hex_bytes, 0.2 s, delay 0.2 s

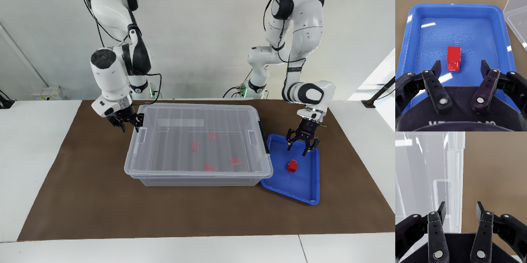R -267 647 490, -2 100 2, -100 -2 -3, 53. L 507 781 471, -30 73 -62, -92 -5 38, 70. Camera 864, 2 80 60, 100 -3 0

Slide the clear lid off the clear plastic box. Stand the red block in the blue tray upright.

8067FD8268008008006717DE7F182E7F4823824377
